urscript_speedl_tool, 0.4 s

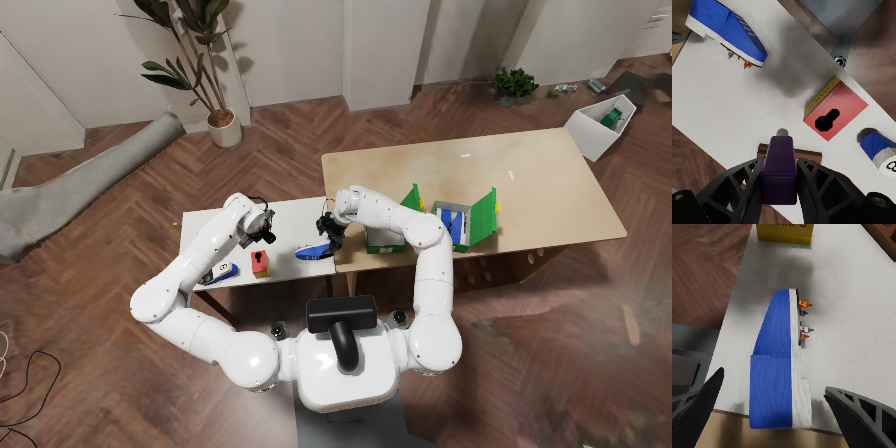R -79 1233 586, -42 89 -17, -30 4 95, 75. L -278 1105 563, -2 98 22, -65 15 -74, 20. Camera 1316, -2 88 48, 100 2 0

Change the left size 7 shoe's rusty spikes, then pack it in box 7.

speedl(in_tool([-0.003, -0.001, 0.087, -0.04, 0.08, -0.06]), a=5) # right
rq_move(51) # right
speedl(in_tool([0.000, 0.000, 0.000, 0.00, 0.00, 0.00]), a=5) # left
rq_move(255) # left
